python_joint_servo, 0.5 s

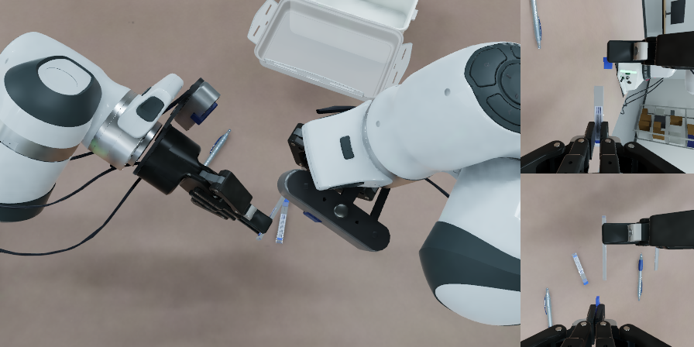R joints 65 -4 -8 -148 -4 167 -90, 296 -74 180, 24 32 -91, 43 81 40, 3. L joints 23 49 -75 -136 -58 159 46, 233 -8 163, -43 -80 -41, -24 -33 91, 10. Camera 0 -3 799, 43 -1 -90, 0 -100 1
right.servo_j([1.136, -0.071, -0.134, -2.577, -0.072, 2.918, -1.575])
right.gripper.move(0.003)
left.servo_j([0.395, 0.858, -1.317, -2.377, -1.007, 2.782, 0.806])
left.gripper.move(0.010)

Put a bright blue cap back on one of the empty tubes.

right.servo_j([1.130, -0.022, -0.121, -2.543, -0.072, 2.932, -1.559])
right.gripper.move(0.000)
left.gripper.move(0.008)
